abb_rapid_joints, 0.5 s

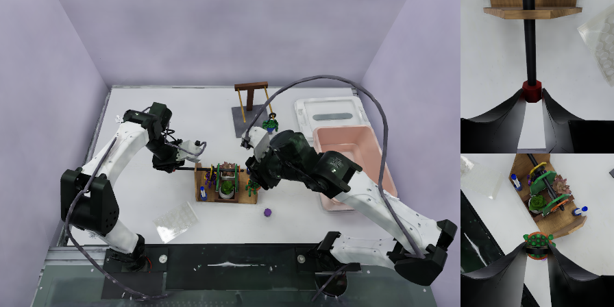R joints 52 65 73 -50 -3 -2, 179 -64 259, 42 62 -66, 82 -57 0, 26. L joints -17 91 76 -70 20 76, 271 200 126, -2 -35 -94, -100 4 0, 22. Camera -174 6 948, 52 0 -86, 0 -100 0
T_ROB_R: MoveAbsJ [52.0,64.9,72.7,-49.7,-2.8,-2.4], vmax, fine, tool0;
T_ROB_R: g_MoveTo 25.8;
T_ROB_L: MoveAbsJ [-16.6,91.1,75.6,-69.7,20.4,75.7], vmax, fine, tool0;
T_ROB_L: g_MoveTo 21.7;

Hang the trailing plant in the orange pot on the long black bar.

T_ROB_R: MoveAbsJ [40.6,69.9,59.2,-38.9,-33.5,-33.5], vmax, fine, tool0;
T_ROB_R: g_MoveTo 0.0;
T_ROB_L: g_MoveTo 0.0;
